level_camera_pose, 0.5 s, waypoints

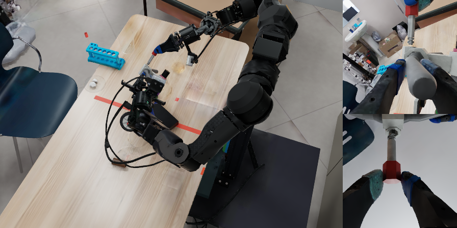R -51 931 888, -90 34 -26, -3 -64 -77, 19. L -85 958 800, 5 8 100, 81 59 -9, 15. Camera 1240, 0 83 56, 100 0 0
R487733472410534474497436423019 L479739450505508600581559491015

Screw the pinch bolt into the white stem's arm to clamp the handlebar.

R487732471410534474498435424000 L479739450505508600581559491000
